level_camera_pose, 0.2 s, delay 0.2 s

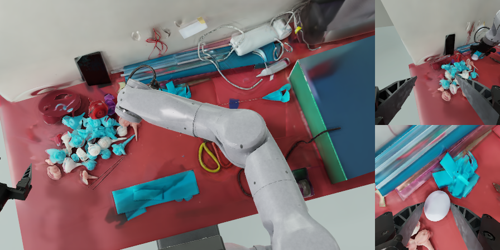R -109 1252 363, 11 97 22, 89 0 -46, 50. L -449 1071 151, 13 58 80, 98 2 -18, 83. Camera 1274, 0 97 23, 100 0 0
R473813341511597522589500454050 L388768288513558580598502482083

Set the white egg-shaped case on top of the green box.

R485795340508597523594500466039
